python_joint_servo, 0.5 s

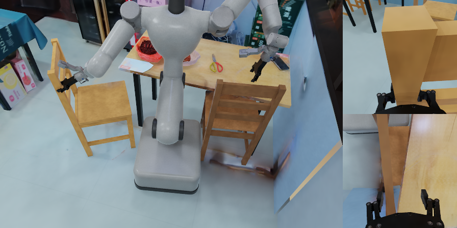R joints 130 37 87 -126 -12 -23 -66, -22 -456 208, 16 18 -97, 99 -1 17, 70. L joints 56 28 -25 -90 -81 -30 62, -83 706 27, -31 84 -45, 94 35 1, 35. Camera -1170 -72 1073, 67 4 -74, 10 -99 3
right.servo_j([2.262, 0.647, 1.518, -2.204, -0.216, -0.403, -1.146])
right.gripper.move(0.070)
left.servo_j([0.975, 0.495, -0.445, -1.575, -1.419, -0.526, 1.076])
left.gripper.move(0.035)

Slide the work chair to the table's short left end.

right.gripper.move(0.071)
left.servo_j([0.927, 0.518, -0.445, -1.563, -1.395, -0.492, 1.055])
left.gripper.move(0.000)
